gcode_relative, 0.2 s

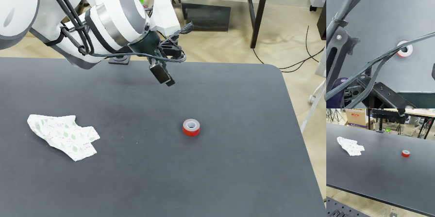R 590 -186 213, 20 -45 -87, -95 -31 -6, 88. Camera -120 -271 794, 70 10 -71, 14 -99 0

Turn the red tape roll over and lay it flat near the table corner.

G91 G1 X-3.6 Y-7.5 Z-22.8 A-4.9 B-1.6 C2.2 S88.2
